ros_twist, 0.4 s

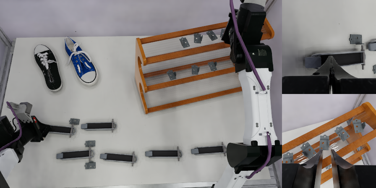R 528 -349 358, 86 -27 -44, -30 -95 0, 18. L 313 326 34, 72 -39 -57, -14 -89 43, 0. Camera 7 2 1003, 41 -5 -91, -4 -100 4

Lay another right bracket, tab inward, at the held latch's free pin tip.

right_twist: {linear: {x: 0.002, y: 0.000, z: -0.004}, angular: {x: -0.01, y: 0.00, z: 0.00}}
right_gripper: {position: 0.019}
left_twist: {linear: {x: 0.000, y: 0.000, z: 0.000}, angular: {x: 0.00, y: 0.00, z: 0.00}}
left_gripper: {position: 0.000}
